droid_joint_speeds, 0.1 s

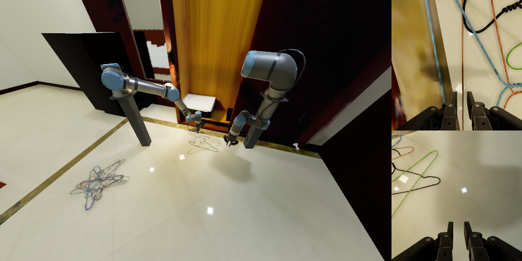R joints -304 -164 -122 14 84 -183, -233 -292 293, 10 4 -99, -51 -85 -8, 20. L joints -152 -205 -38 -27 92 53, 203 -10 34, 1 -1 -100, -91 42 -1, 18. Camera -891 -8 1075, 73 2 -68, 3 -100 0

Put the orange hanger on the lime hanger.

[0.00, 0.00, 0.00, 0.00, 0.00, 0.00, 0.77, 0.00, 0.01, -0.02, 0.01, 0.00, 0.00, 0.78]
